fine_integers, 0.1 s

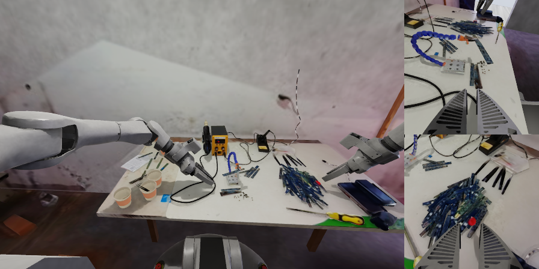R 330 -520 86, 37 29 -88, 60 -80 0, 43. L 321 3 66, 0 -70 -72, -99 -12 11, 21. Base. Camera -244 23 583, 89 2 -45, 2 -100 -1
33004,-52032,8641,-27520,-9226,-6880,4263,32051,258,6566,18922,-15996,6538,2077,0,0,0

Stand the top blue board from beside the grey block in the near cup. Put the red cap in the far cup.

33002,-52073,8638,-27520,-9229,-6876,4370,32109,-2563,5548,18375,-15798,6984,2344,-18,-13,-1
